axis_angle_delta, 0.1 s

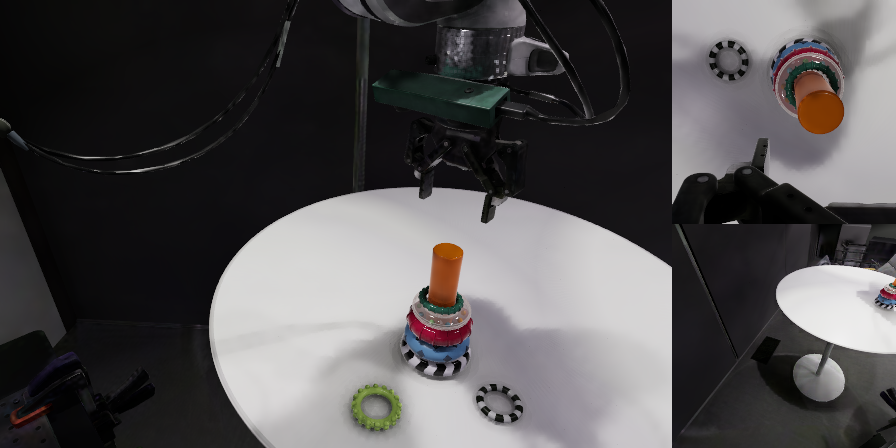R 622 -244 251, 1 1 -100, 0 100 1, 88. Camera 168 -495 506, 61 63 -49, 72 -70 -1

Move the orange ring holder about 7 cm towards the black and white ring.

position: -0.4 0.0 0.3; rotation: -0.58 0.60 -0.55 1.2; gripper: 8.8
